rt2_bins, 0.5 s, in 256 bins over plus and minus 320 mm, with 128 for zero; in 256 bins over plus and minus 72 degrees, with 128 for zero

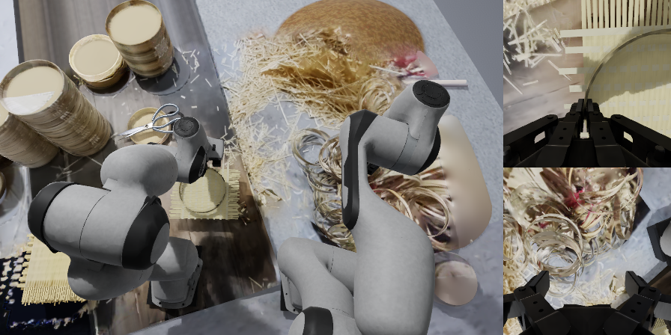R 307 -362 703, -1 -1 -100, -92 39 1, 85. L 340 153 444, -1 -1 -100, -100 0 1, 4. Camera -21 -37 1541, 32 1 -95, 5 -100 0

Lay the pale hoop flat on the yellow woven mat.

0 128 128 128 128 128 128 0 128 128 127 128 128 128 139
